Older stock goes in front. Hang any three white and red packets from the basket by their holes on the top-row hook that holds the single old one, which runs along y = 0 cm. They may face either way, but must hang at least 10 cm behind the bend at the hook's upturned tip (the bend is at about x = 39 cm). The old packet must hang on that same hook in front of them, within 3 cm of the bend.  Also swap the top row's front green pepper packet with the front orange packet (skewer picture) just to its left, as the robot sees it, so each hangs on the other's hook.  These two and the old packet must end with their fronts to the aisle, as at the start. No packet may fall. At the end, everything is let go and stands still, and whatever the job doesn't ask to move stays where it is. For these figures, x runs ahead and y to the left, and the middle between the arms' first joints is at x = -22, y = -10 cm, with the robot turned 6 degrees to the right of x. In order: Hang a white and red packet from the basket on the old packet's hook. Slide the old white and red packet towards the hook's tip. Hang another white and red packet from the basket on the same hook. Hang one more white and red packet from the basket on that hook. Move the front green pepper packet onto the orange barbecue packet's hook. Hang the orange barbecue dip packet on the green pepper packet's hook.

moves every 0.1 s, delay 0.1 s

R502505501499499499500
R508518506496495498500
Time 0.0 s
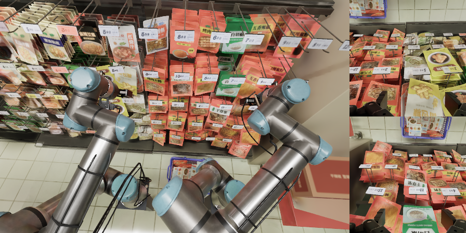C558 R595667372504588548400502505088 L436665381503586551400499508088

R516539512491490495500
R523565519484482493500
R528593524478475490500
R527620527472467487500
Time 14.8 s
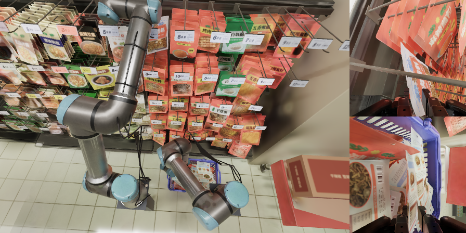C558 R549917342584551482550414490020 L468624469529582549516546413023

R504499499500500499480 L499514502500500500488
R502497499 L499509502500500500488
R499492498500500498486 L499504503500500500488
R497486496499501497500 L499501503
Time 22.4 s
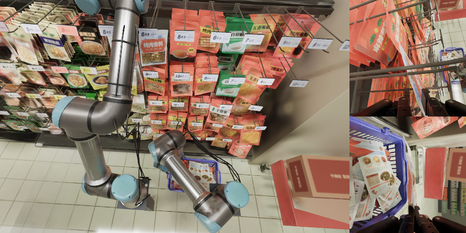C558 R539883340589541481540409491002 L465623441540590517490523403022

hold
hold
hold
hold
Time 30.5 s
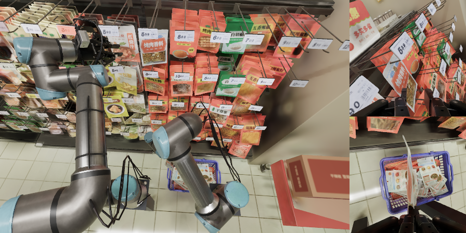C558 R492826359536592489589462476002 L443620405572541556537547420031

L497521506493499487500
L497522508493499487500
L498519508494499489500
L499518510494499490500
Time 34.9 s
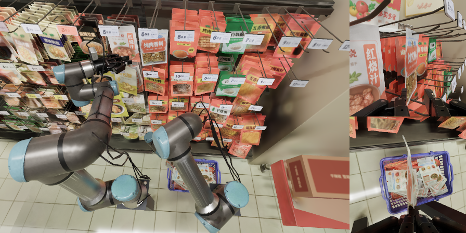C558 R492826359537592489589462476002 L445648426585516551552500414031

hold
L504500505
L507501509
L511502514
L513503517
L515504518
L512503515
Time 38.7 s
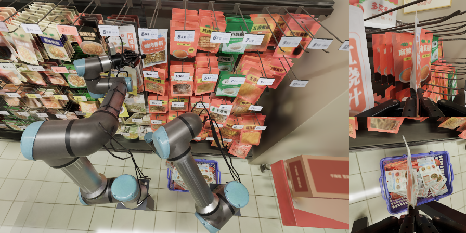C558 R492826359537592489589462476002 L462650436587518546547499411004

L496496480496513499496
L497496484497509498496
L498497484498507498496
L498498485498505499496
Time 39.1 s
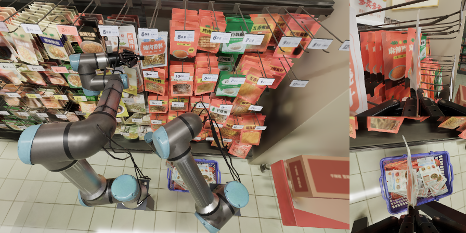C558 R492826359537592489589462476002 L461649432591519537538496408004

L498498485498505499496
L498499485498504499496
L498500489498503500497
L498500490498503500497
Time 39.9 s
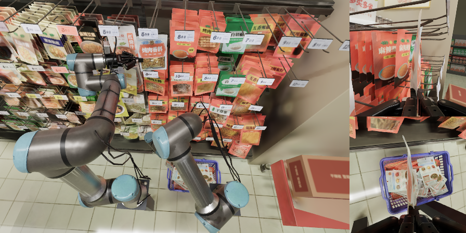C558 R492826359537592489589462476002 L461648426594519529531494405004

L498500492
L496498494502503501497
L495497495505504502497
L495495496508505502497
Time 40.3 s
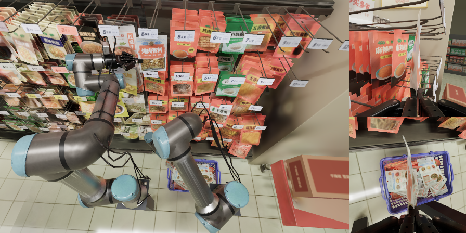C558 R492826359537592489589462476002 L461648425594519528529494405004

L495494496510505503496
L495493495511504502496
L496493495511503502496
L496495495512501502496
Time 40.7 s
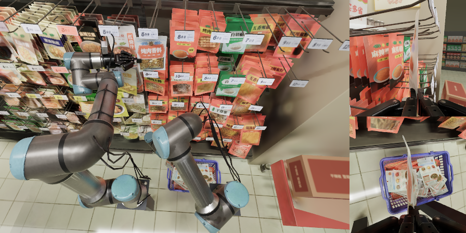C558 R492826359537592489589462476002 L459647423595518525525503403004

L496497496513499502496
L497499497510499501496
L498500498507499501496
L498501499504499500496
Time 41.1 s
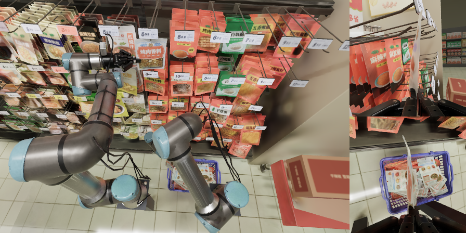C558 R492826359537592489589462476002 L459645422595517527525513404004

hold
L499502501
L499502501
L499502501
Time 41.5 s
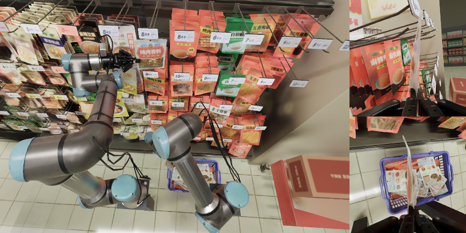C558 R492826359537592489589462476002 L459645422595516528525515404004

L499502501
hold
hold
hold
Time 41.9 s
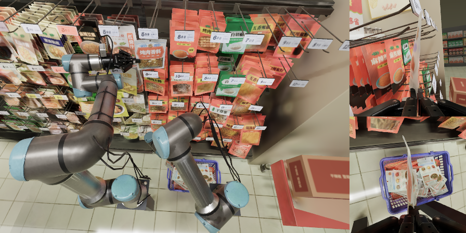C558 R492826359537592489589462476002 L458646422595516528526514404004

hold
hold
L499500500505499501496
L499500499509498502496
L496498497515496504496
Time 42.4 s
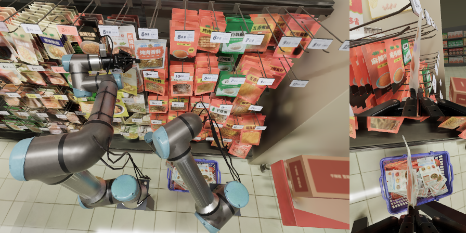C558 R492826359537592489589462476002 L458646422594516528526516405004

L494497494520495505496
L492494490521494506496
L491491486522493506496
L492490486519494506496
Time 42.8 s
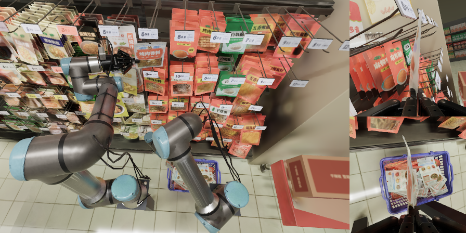C558 R492826359537592489589462476002 L457645421593515535529532410004

L493489483514494505496
L495489481510494504496
L495489479507494503496
L496489478505494502496
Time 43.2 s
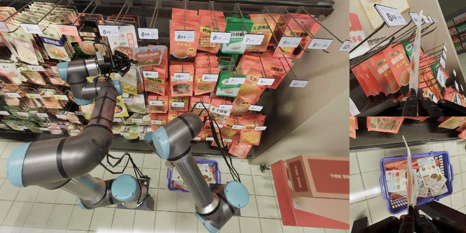C558 R492826359537592489589462476002 L455643417590515541532543415004

L496489477504494501496
L497491481503495501497
L497492480502496500497
L496494480501496500497
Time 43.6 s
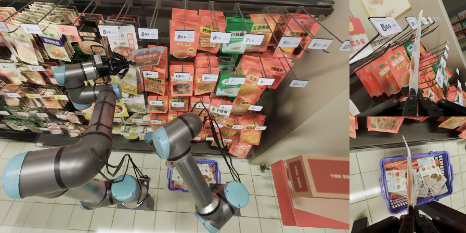C558 R492826359537592489589462476002 L454641412588514545535546418004

L496494478500496499497
L496495477499495499497
L496495476498495499497
L495495476498495499497
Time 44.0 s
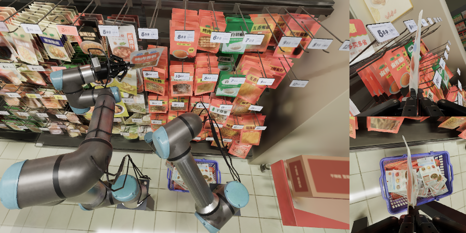C558 R492826359537592489589462476002 L453640407586514548538545419004

L496495480498496499497
L498495480497496498497
L499494480496496498497
L500494478495495497497
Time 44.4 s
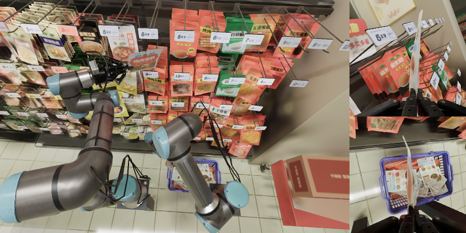C558 R492826359537592489589462476002 L452639402585514551541543420004

L501493477495495497497
L501493476494495497497
L501494479495496497497
L504492482494496496497
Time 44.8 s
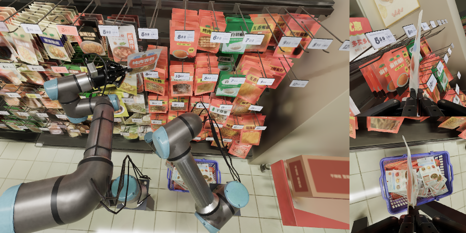C558 R492826359537592489589462476002 L453637397583514554546538419004

L508490484493496495497
L511488485492497495497
L514487485492497494497
L515487486492497494497
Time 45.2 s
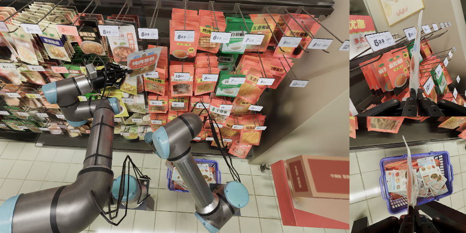C558 R492826359537592489589462476002 L454635393582515555549531419004

L516486487491497493497
L517485489491497493497
L518484490490498492497
L518483491490498492497
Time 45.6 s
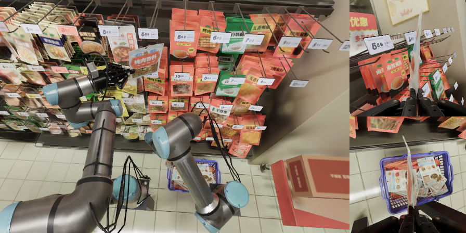C558 R492826359537592489589462476002 L458632390581514556553522418004

L518483492490498492497
L517482492490498491497
L517481492490497491497
L516481492489497490497
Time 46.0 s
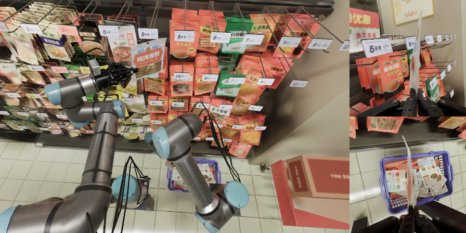C558 R492826359537592489589462476002 L462628388581514556555510417004

L516480492489497490497
L513484493491498492497
L513483493491498491497
L512482493491498490497
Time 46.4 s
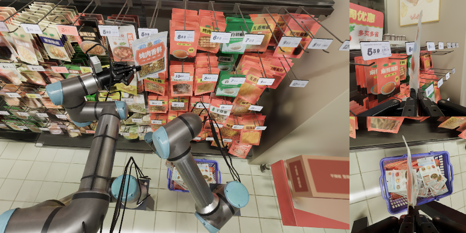C558 R492826359537592489589462476002 L466624387581512557558499418004

L513481493490497489497
L512481493490497489497
L511480493489497488497
L510479492488497487497
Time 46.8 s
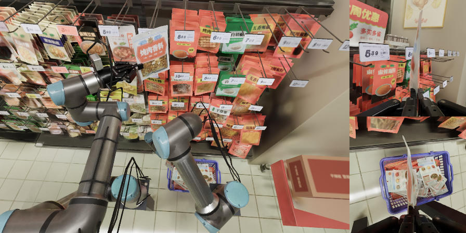C558 R492826359537592489589462476002 L469620386581510558559486420004

L510478492487497487497
L508481493490497489497
L507480493489497488497
L506480493488497487497
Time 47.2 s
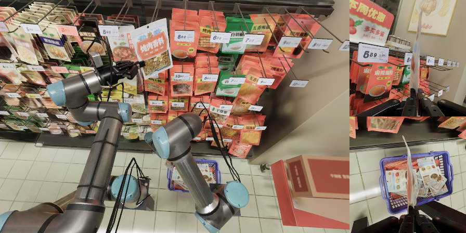C558 R492826359537592489589462476002 L471616384580508559559473424004

L506479493488497486497
L505477492486497484497
L504476492485497483497
L502478493486497484497
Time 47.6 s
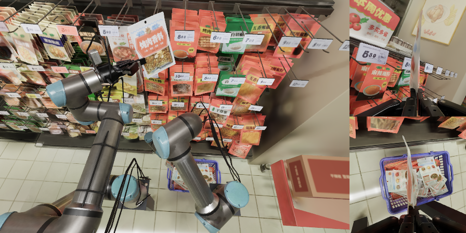C558 R492826359537592489589462476002 L472612383580506560557459429004

L501477493485497483497
L499477493485496482497
L498479493487497484497
L496479493486497483497
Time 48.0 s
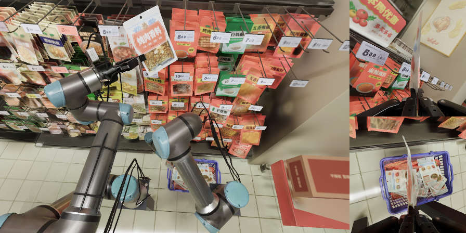C558 R492826359537592489589462476002 L472606381578502562551441438004

L495478493485497483497
L495481493487497485497
L493481493486497484497
L491481493485497483497
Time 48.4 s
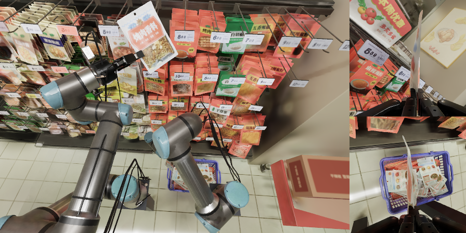C558 R492826359537592489589462476002 L471602380577500564544428447004

L491483493486498485497
L488483493486498484497
L486483492485497484497
L487485492486498485497
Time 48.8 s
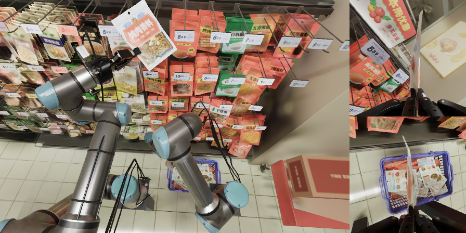C558 R492826359537592489589462476002 L469598379575498566535416457004

L485485491486497484497
L484486491486497484497
L483487490486497484497
L482488489486497485497
